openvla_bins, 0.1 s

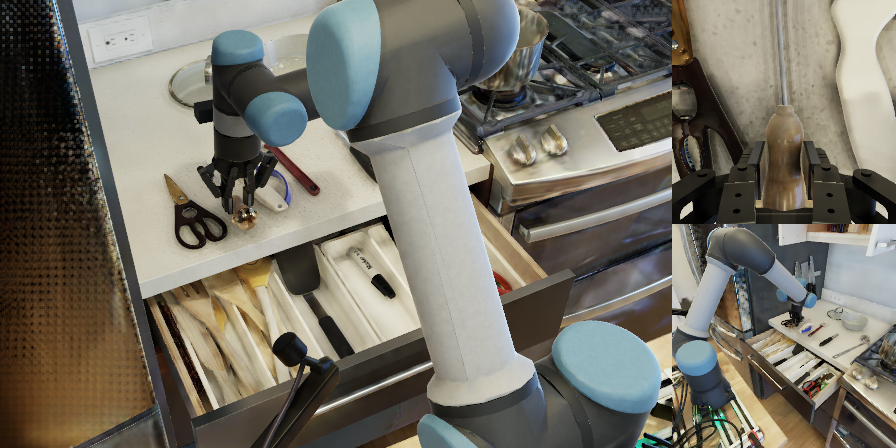R -164 -39 1419, -7 75 66, 90 -24 37, 24. Camera 982, 0 -73 -69

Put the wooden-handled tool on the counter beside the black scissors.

128 128 128 128 128 128 105
